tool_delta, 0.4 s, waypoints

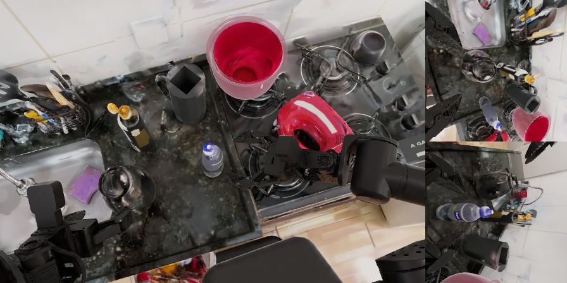R 36 873 232, -86 46 23, 26 0 97, 82. L -230 804 95, 15 85 51, 97 -21 7, 95. Camera 1170, 0 95 30, 100 0 0

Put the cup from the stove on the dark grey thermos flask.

R500500500500500500499 L416501497481518468500
